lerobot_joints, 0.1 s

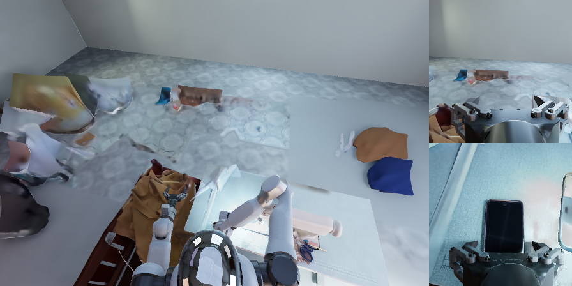R joints -167 -73 75 112 147 32 59, 329 -79 8, 33 -8 -94, -15 -99 3, 102. L joints 85 -79 -33 -116 -11 26 5, 539 206 204, 95 -16 -28, -16 -99 1, 102. Camera -44 -18 1329, 63 -3 -78, -7 -100 -3
{"right_j1.pos": -166.8, "right_j2.pos": -73.1, "right_j3.pos": 74.9, "right_j4.pos": 111.9, "right_j5.pos": 146.5, "right_j6.pos": 32.5, "right_j7.pos": 59.1, "right_grip.pos": 100, "left_j1.pos": 85.0, "left_j2.pos": -78.7, "left_j3.pos": -33.0, "left_j4.pos": -115.8, "left_j5.pos": -10.6, "left_j6.pos": 25.9, "left_j7.pos": 5.0, "left_grip.pos": 100}

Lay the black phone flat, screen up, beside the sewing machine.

{"right_j1.pos": -166.8, "right_j2.pos": -73.1, "right_j3.pos": 74.9, "right_j4.pos": 111.9, "right_j5.pos": 146.5, "right_j6.pos": 32.5, "right_j7.pos": 59.1, "right_grip.pos": 61, "left_j1.pos": 85.0, "left_j2.pos": -78.7, "left_j3.pos": -33.0, "left_j4.pos": -115.8, "left_j5.pos": -10.6, "left_j6.pos": 25.9, "left_j7.pos": 5.0, "left_grip.pos": 100}
